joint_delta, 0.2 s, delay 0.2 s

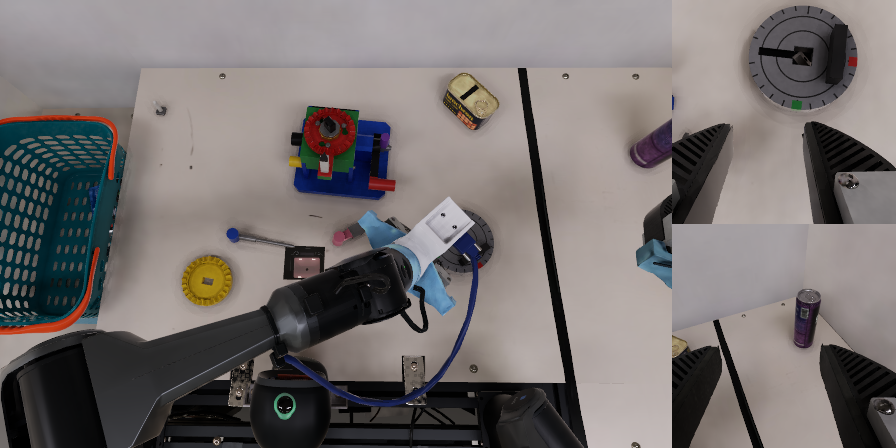R joints -57 38 -39 47 41 -51, 235 -420 289, 84 -39 -38, -42 -91 1, 68. L joints -65 111 -84 14 39 -24, 245 -147 92, 35 -37 -86, -76 -64 -3, 47. Camera 109 -27 685, 29 1 -96, 1 -100 -1

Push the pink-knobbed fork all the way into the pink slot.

R500500500500500500501 L529407638559461421501
